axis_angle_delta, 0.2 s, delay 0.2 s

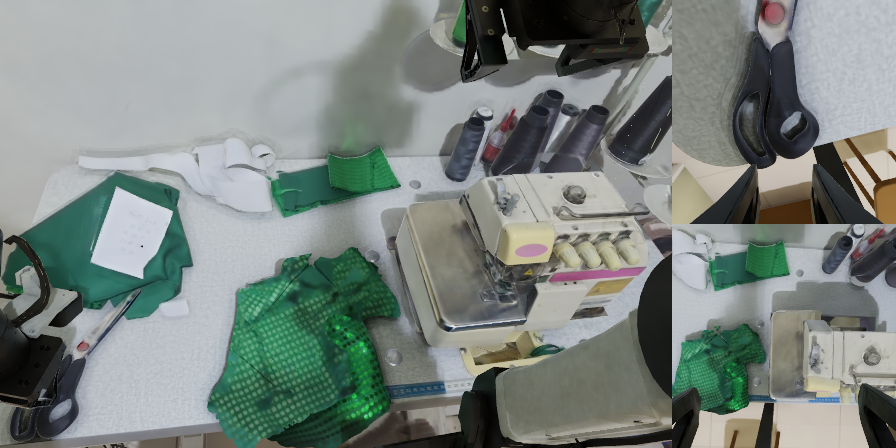R 276 -266 413, 45 -1 -89, 1 -100 2, 98. L 173 253 68, -3 0 -100, -34 -94 1, 34. Camera -81 -2 640, 62 -19 -76, -19 -98 9

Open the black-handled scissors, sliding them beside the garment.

right gripper: 9.8
left position: 0.3 0.7 -0.1; rotation: 0.32 -0.62 -0.72 1.4; gripper: 3.4
